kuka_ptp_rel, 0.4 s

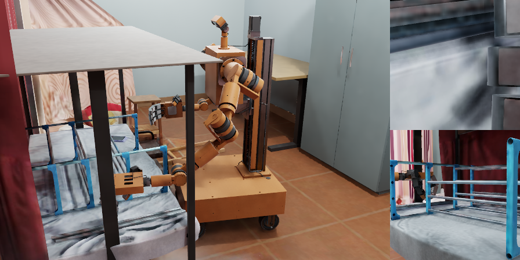R joints 54 -69 -85 -94 19 -27 90, 321 -323 217, -5 99 12, -59 -12 80, 114, tips -131 -31 146, -225 -161 109, -204 -194 105, -174 -219 94. L joints -122 -41 -25 53 106 -38 -5, 651 595 72, -11 -23 -97, 70 67 -24, 35, tips -135 62 127, -130 103 125, -106 129 125, -82 153 113. Torso joints 358. Base. Camera 591 2127 964, -17 -92 -34, -98 18 0

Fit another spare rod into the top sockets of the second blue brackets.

R: GRIP(113.6)
L: PTP_REL {A1 0.04, A2 -0.53, A3 0.02, A4 -0.38, A5 0.02, A6 -0.16, A7 -0.01}
L: GRIP(33.6)
